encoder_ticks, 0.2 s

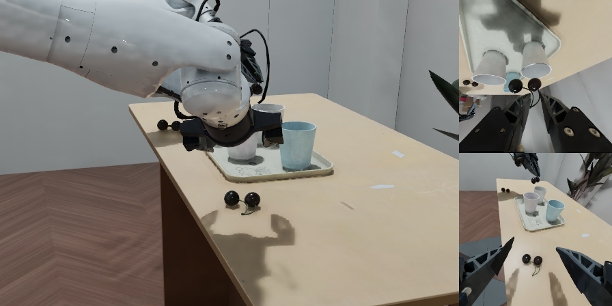R joints -48 -26 32 -72 38 -5 55, 485 -258 111, 36 71 -60, 92 -37 11, 80. L joints 48 -102 -119 -67 -113 -12 79, 628 104 155, 54 -58 -61, 79 60 12, 16. Camera 226 -1165 387, 25 92 -30, 97 -26 0
1500,1754,2412,1227,2481,1990,2671,80,2590,891,691,1286,765,1907,2952,16

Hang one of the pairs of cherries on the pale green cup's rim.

1479,1692,2424,1346,2496,1975,2719,80,2579,881,707,1326,742,1862,2923,0
